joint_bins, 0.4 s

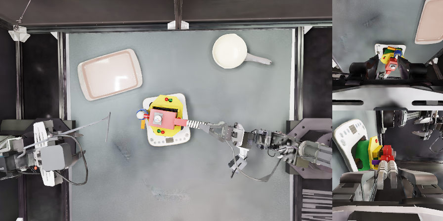R joints -11 12 66 -3 -72 -88, 84 -76 132, 16 98 -11, 2 11 99, 39. L joints 9 -50 48 2 59 -3, 44 254 238, 8 -50 -86, 99 17 -1, 36. Camera 149 -1 773, -3 6 -100, 0 -100 -6

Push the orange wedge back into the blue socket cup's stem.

118 153 128 115 95 126 0 128 128 128 128 128 128 169
